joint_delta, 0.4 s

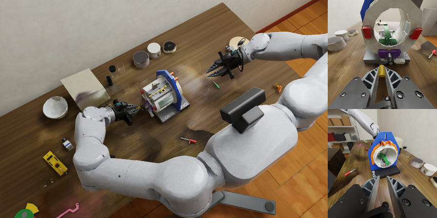R joints -8 -11 -33 -90 63 -24 47, 363 -230 174, 26 85 -46, 95 -30 0, 16. L joints 25 -49 18 -55 -59 -24 -54, 441 119 69, 3 -83 -55, -100 -4 1, 12. Camera -34 286 1134, 35 -23 -91, -56 -83 0

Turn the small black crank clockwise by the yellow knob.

R500500500500500500500501 L449569521378508537533497
